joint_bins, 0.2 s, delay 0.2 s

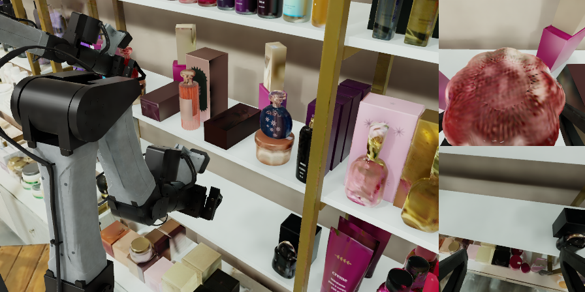R joints 18 100 21 48 6 4, 366 -147 -62, 84 17 -51, 20 -98 0, 97. L joints -2 100 67 2 -3 -1, 513 246 87, 86 3 -51, 3 -100 -1, 97. Camera -127 -621 487, 65 54 -53, 64 -77 -1

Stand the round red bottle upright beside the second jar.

128 128 128 128 128 128 255 127 113 110 130 127 128 255
